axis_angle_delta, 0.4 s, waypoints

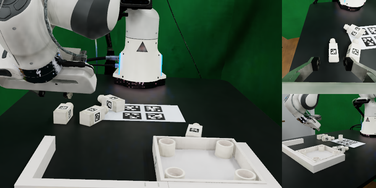R 384 -230 80, -70 10 -71, 14 99 0, 47. Camera 1087 -109 289, -95 10 -28, 9 99 5

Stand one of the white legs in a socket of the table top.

position: -2.6 1.3 -5.5; rotation: 0.53 -0.69 -0.49 0.1; gripper: 4.7
